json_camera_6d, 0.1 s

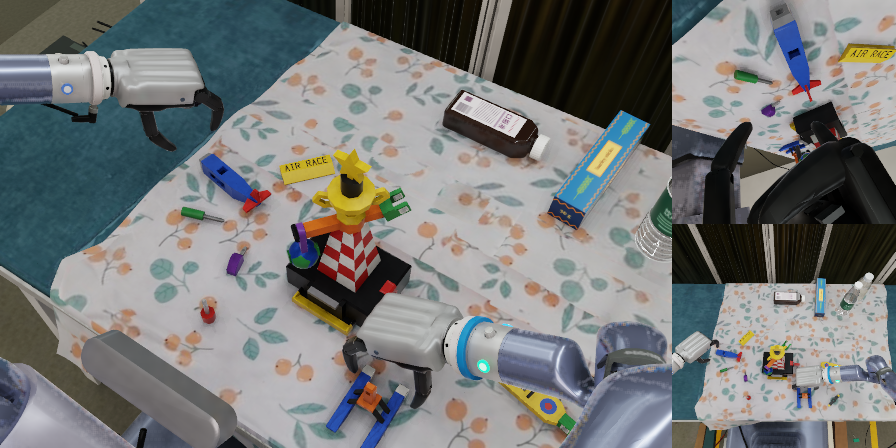R 57 191 838, -28 85 45, -83 -45 33, 76, tips -36 48 130, -36 139 138, -33 84 80, -50 84 71, -68 90 65. L -195 -122 941, 38 82 43, 88 -46 10, 52, tips 47 54 130, 50 126 138, 39 83 80, 54 84 68, 70 91 59. Camera 822, 0 -57 -82
{"right": {"position": [0.057, 0.191, 0.838], "rotation": [-0.480, 0.283, -0.830, -0.832, -0.448, 0.328], "gripper": 0.076, "thumb": [-0.036, 0.048, 0.130], "index": [-0.036, 0.139, 0.138], "middle": [-0.033, 0.084, 0.080], "ring": [-0.050, 0.084, 0.071], "little": [-0.068, 0.090, 0.065]}, "left": {"position": [-0.195, -0.122, 0.941], "rotation": [-0.283, -0.336, 0.898, 0.881, -0.462, 0.105], "gripper": 0.052, "thumb": [0.047, 0.054, 0.130], "index": [0.050, 0.126, 0.138], "middle": [0.039, 0.083, 0.080], "ring": [0.054, 0.084, 0.068], "little": [0.070, 0.091, 0.059]}}

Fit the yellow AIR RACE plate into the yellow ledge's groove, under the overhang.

{"right": {"position": [0.067, 0.176, 0.828], "rotation": [-0.465, 0.378, -0.801, -0.864, -0.391, 0.317], "gripper": 0.083, "thumb": [-0.036, 0.048, 0.130], "index": [-0.036, 0.138, 0.138], "middle": [-0.033, 0.084, 0.080], "ring": [-0.050, 0.084, 0.071], "little": [-0.068, 0.090, 0.065]}, "left": {"position": [-0.144, -0.122, 0.971], "rotation": [-0.291, -0.440, 0.850, 0.913, -0.392, 0.110], "gripper": 0.096, "thumb": [0.046, 0.042, 0.130], "index": [0.049, 0.137, 0.139], "middle": [0.039, 0.083, 0.080], "ring": [0.054, 0.084, 0.068], "little": [0.070, 0.091, 0.059]}}
